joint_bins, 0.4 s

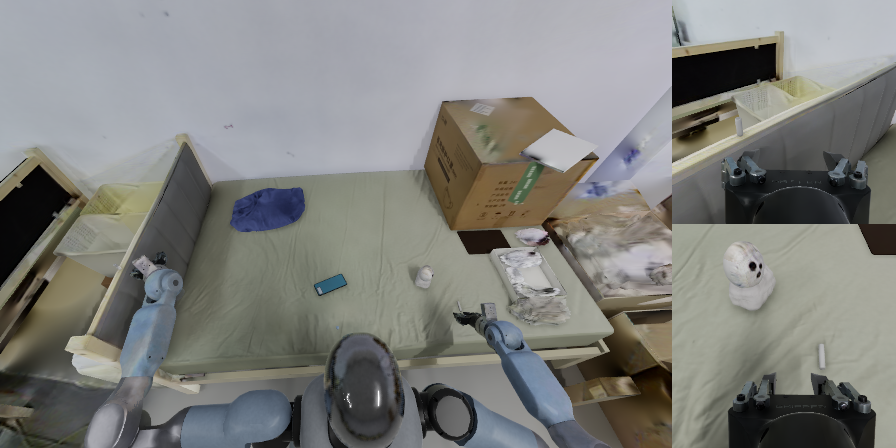R joints -132 27 85 116 78 -41 3, 364 -496 93, 57 3 -82, 1 -100 -2, 43. L joints -3 0 23 -90 -111 25 -54, 537 749 387, 61 66 -44, 73 -68 0, 79. Camera -61 39 1261, 64 -2 -77, -6 -100 -2

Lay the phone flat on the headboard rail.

123 90 117 92 153 138 138 106 134 109 135 131 162 125 179 236
